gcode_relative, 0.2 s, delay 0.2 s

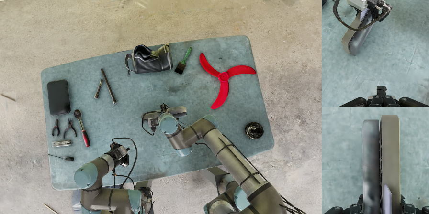R 484 41 127, 22 0 -98, 98 1 22, 52. L 336 257 250, 16 -34 -93, -90 -43 0, 0. Camera 390 76 1233, 13 -2 -99, -17 -99 0

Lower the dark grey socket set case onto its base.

T1 G91 G1 X-10.4 Y-0.2 Z-4.6 A0.1 B-5.2 C0.1 S11.0
